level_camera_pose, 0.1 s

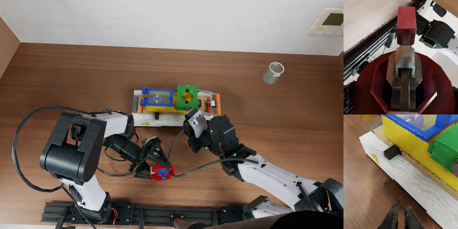R 63 714 306, -63 51 58, 69 4 72, 6. L -19 722 162, 83 26 -49, 45 -83 33, 79. Camera 836, 2 89 45, 100 -2 0
R516678327437551558569504572006 L495681290583526451545417533079

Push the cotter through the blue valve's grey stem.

R521681331455548575586502550000 L495681290583526451545417533038
